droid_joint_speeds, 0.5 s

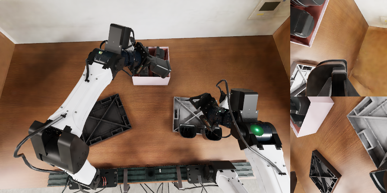R joints -2 54 45 -48 -26 54, 245 -184 196, 49 43 -76, -55 -52 -65, 95. L joints -22 107 97 -36 30 -65, 435 -14 264, 37 -69 -63, 34 -53 78, 11. Camera 66 22 794, 37 -1 -93, -4 -100 -1

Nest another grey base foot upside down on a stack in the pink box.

[-0.16, 0.08, -0.02, -0.60, 0.61, -1.29, 0.00, -0.24, 0.64, 1.07, -0.82, -0.99, 0.88, 1.00]
